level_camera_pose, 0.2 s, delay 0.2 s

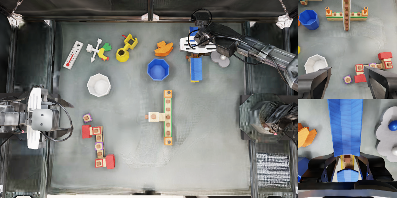R 193 811 266, -1 100 3, 100 1 -1, 31. L -227 594 4, 58 81 0, 0 0 -100, 55. Camera 864, 1 100 10, 100 -1 0
R548703316499600503600501499031 L443649251558581500500500400055

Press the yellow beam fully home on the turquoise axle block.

R549704315500600502600500499018 L443649251558582500500500400055
